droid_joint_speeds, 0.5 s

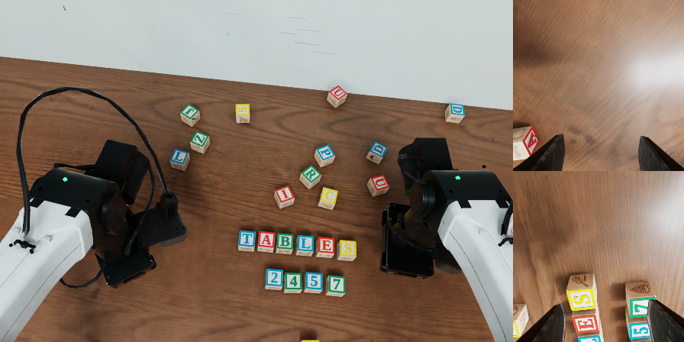R joints 7 108 87 -67 -1 100, 355 -206 110, 2 1 -100, -100 6 -2, 50. L joints -9 96 72 -65 1 47, 297 207 112, 1 -1 -100, -82 -58 0, 49. Camera 134 9 777, 46 3 -89, 11 -99 3

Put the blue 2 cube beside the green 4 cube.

[0.00, 0.00, 0.00, 0.00, 0.00, 0.00, 0.46, 0.00, 0.00, -0.01, 0.00, 0.01, 0.01, 0.46]
